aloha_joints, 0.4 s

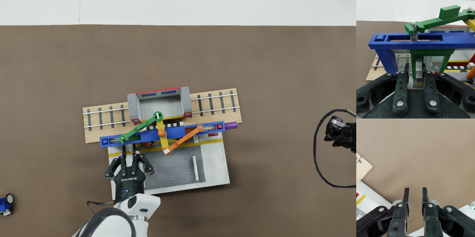R joints 92 -50 -66 -114 -43 88 73, 494 -384 259, 0 0 -100, -59 -81 0, 20. L joints 89 15 -135 -149 103 129 -129, 475 150 136, 86 12 -49, 13 -99 -1, 26. Camera 454 15 873, 15 -1 -99, 0 -100 1
[1.555, 0.262, -2.356, -2.603, 1.790, 2.258, -2.244, 0.30, 1.612, -0.871, -1.148, -1.997, -0.757, 1.542, 1.277, 0.23]

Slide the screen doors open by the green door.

[1.618, 0.384, -2.367, -2.690, 1.843, 2.229, -2.217, 0.29, 1.612, -0.871, -1.148, -1.997, -0.757, 1.542, 1.277, 0.22]
